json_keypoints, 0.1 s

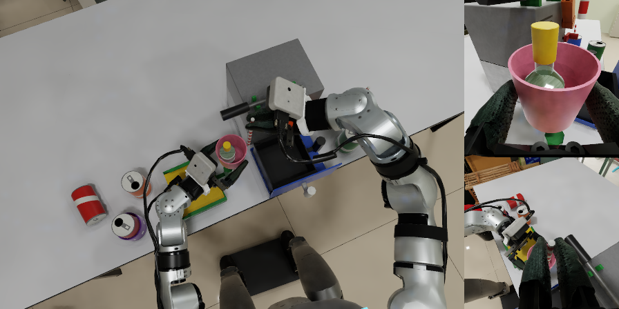R 380 -26 317, 37 79 -50, 90 -44 -2, 5. L 387 10 144, 44 -88 -18, -89 -45 0, 62. Camera 175 81 869, 28 -10 -96, -33 -94 0
{"right": {"points": [335.1, -120.7, 376.4, 368.2, -20.9, 317.2, 390.9, -32.0, 316.6]}, "left": {"points": [334.1, 115.6, 164.8, 350.7, -8.4, 143.6, 424.0, 28.6, 143.7]}}

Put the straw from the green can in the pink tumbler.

{"right": {"points": [341.1, -106.9, 383.6, 373.6, -7.3, 324.3, 391.8, -15.4, 324.1]}, "left": {"points": [334.1, 115.4, 164.7, 368.8, 0.6, 143.5, 405.6, 19.1, 143.5]}}
